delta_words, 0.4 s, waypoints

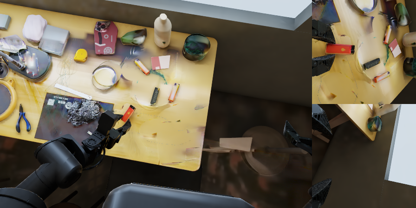R 496 764 111, -18 59 79, 97 -1 23, 95. L -130 889 111, 33 79 52, 84 0 -54, 26. Camera 928, 0 98 19, 100 0 0

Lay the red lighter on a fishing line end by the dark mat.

L left 21 down 19 away 12 tipaway 0 close 26
